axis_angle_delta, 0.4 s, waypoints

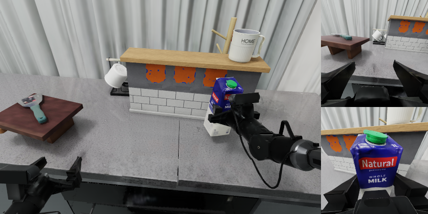R 421 -169 158, 95 27 -16, 27 -96 0, 71. L 183 305 83, 99 5 -12, 6 -100 7, 100. Camera -103 -1 503, 81 8 -58, 11 -99 2

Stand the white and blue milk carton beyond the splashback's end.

right position: -0.4 0.3 0.2; rotation: -0.35 0.91 0.20 1.0; gripper: 4.5
